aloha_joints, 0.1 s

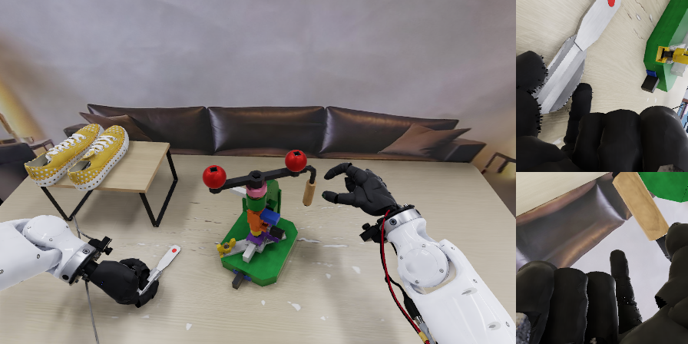R joints -87 -62 80 -86 -22 -21 -3, 528 -173 215, 24 96 -17, -97 24 0, 42, tips -51 -118 198, -29 -167 200, -42 -128 96, -29 -131 86, -8 -124 83. L joints 32 -37 11 -58 122 16 77, 397 267 20, 39 -16 -91, -37 -93 0, 35, tips -20 128 202, -13 170 188, -28 134 93, -16 135 89, 2 128 78. Camera 83 -17 686, 72 1 -69, 1 -100 -1
[0.566, -0.650, 0.199, -1.006, 2.135, 0.282, 1.345, 0.36, -0.020, 0.128, 0.202, -0.013, 0.170, 0.188, -0.028, 0.134, 0.093, -0.016, 0.135, 0.089, 0.002, 0.128, 0.078, -1.511, -1.082, 1.397, -1.506, -0.392, -0.360, -0.061, 0.45, -0.051, -0.118, 0.198, -0.029, -0.167, 0.200, -0.042, -0.128, 0.096, -0.029, -0.131, 0.086, -0.008, -0.124, 0.083]

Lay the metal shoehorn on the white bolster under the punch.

[0.567, -0.653, 0.199, -1.003, 2.134, 0.283, 1.344, 0.00, -0.020, 0.128, 0.202, -0.013, 0.170, 0.188, -0.028, 0.134, 0.093, -0.016, 0.135, 0.089, 0.002, 0.128, 0.078, -1.511, -1.082, 1.397, -1.506, -0.392, -0.360, -0.061, 0.47, -0.051, -0.118, 0.198, -0.028, -0.166, 0.200, -0.042, -0.128, 0.096, -0.029, -0.131, 0.086, -0.008, -0.124, 0.083]
